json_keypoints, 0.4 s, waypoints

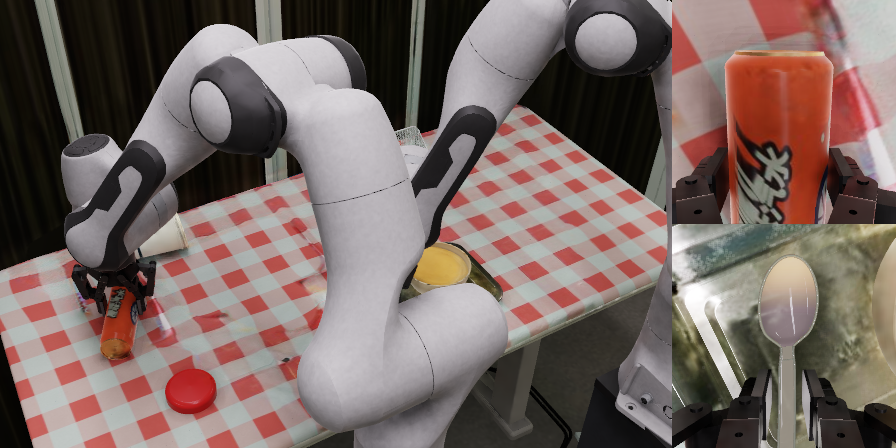R 359 42 28, -9 -23 -97, -36 -90 24, 19. L 554 452 36, 0 0 -100, -41 -91 0, 51. Camera -538 626 1059, 69 -37 -63, -47 -88 0
{"right": {"points": [369.7, 69.3, 144.6, 365.9, 59.3, 23.5, 352.1, 24.6, 32.9]}, "left": {"points": [554.3, 452.6, 155.7, 539.2, 420.1, 35.9, 568.5, 484.4, 35.6]}}

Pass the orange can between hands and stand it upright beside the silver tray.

{"right": {"points": [369.7, 69.1, 144.6, 366.4, 60.6, 23.1, 351.5, 23.1, 33.3]}, "left": {"points": [559.4, 451.1, 173.4, 549.2, 436.6, 53.7, 560.8, 464.9, 53.2]}}
